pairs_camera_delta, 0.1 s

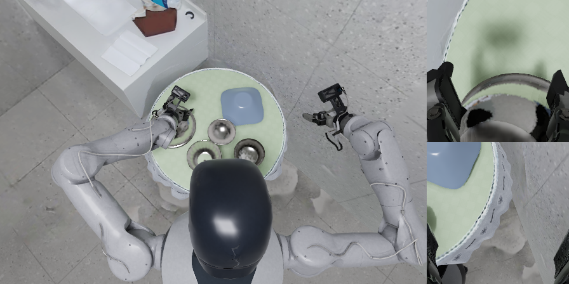R 378 -125 998, -35 -46 81, 89 -43 14, 120. L -136 -162 1187, 23 -55 80, 86 50 9, 87. Camera 1142, -1 -32 -95

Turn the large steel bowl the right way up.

R: position x=+0 y=+0 z=+0 rotation rx=-0.1 ry=+0.0 rz=+0.0 grip=+1 | L: position x=-9 y=+12 z=-1 rotation rx=-0.3 ry=+0.0 rz=+0.3 grip=-1
